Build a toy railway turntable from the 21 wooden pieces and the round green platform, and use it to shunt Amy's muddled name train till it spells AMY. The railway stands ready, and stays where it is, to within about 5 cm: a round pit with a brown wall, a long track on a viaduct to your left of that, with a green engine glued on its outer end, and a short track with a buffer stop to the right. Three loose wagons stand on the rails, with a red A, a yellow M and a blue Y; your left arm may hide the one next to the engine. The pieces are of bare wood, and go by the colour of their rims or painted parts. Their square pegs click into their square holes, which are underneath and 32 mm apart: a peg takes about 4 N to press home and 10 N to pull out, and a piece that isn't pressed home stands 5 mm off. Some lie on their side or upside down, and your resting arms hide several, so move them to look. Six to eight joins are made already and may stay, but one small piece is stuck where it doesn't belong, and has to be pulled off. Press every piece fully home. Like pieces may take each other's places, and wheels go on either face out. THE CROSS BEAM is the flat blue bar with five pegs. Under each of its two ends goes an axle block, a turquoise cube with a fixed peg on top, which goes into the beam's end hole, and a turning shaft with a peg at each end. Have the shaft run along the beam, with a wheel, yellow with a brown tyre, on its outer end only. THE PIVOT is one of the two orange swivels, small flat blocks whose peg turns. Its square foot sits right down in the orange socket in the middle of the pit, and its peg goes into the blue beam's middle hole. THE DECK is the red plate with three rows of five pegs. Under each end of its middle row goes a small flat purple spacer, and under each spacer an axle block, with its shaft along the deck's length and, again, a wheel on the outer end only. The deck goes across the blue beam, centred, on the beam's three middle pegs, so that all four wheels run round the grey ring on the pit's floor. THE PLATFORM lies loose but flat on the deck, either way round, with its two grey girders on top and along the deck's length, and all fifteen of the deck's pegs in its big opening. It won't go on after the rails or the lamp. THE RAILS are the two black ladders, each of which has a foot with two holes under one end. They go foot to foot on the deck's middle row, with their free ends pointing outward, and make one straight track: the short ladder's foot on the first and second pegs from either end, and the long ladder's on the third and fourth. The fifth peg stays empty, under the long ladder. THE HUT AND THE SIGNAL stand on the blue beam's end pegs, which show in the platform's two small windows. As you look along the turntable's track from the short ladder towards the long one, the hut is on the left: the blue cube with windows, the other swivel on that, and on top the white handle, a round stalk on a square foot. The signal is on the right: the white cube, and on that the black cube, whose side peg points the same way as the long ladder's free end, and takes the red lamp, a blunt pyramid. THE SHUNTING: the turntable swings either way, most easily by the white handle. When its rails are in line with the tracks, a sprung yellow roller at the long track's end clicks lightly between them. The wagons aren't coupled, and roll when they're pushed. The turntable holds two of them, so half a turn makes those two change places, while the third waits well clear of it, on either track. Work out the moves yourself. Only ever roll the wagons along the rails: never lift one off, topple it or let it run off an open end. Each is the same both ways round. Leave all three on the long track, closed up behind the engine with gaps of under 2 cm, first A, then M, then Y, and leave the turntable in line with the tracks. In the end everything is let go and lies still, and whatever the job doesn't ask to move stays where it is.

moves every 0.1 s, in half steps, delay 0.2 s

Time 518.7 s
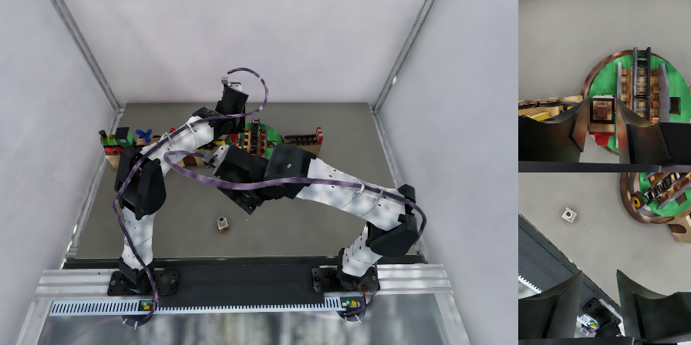C558 R494659331469582549559477577045 L479684415504560580600498497032

L506512500
L504514499
L504514499
L504512499
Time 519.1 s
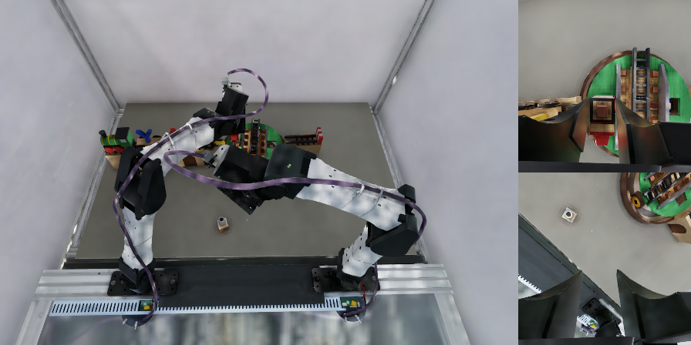C558 R494659331469582549559477577045 L480685415504560580600498497032

L504504501
L504500501
hold
hold
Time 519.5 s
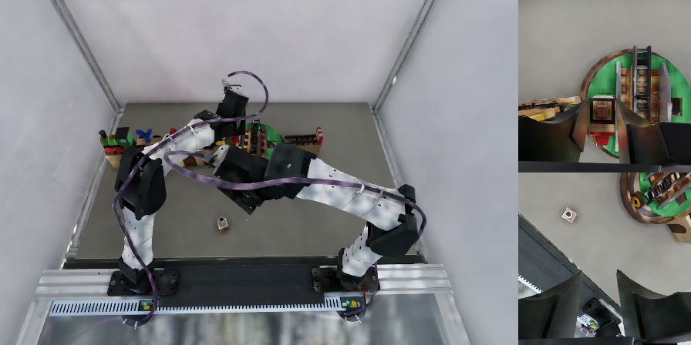C558 R494659331469582549559477577045 L480686415504560580600498496032

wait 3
L506500498
L512500498
L510500499
L509498501
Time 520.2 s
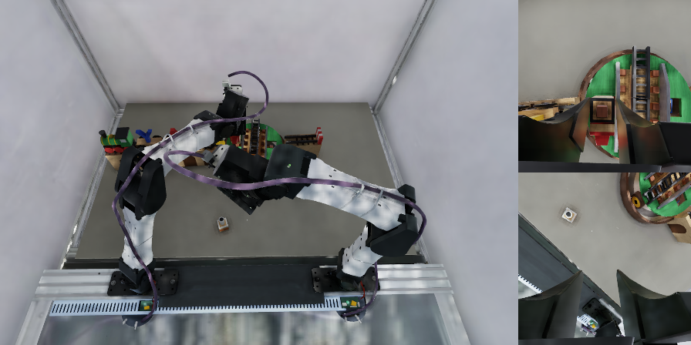C558 R494659331469582549559477577045 L480686415505560580600497496032

L503498503
L499498504
L499496504
L499494504
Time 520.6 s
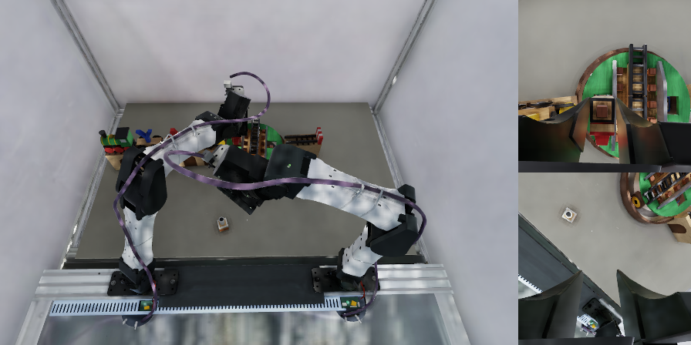C558 R494659331469582549559477577045 L481687415505560580600497496032

L499494504
L499496504
L499496503
L499496503
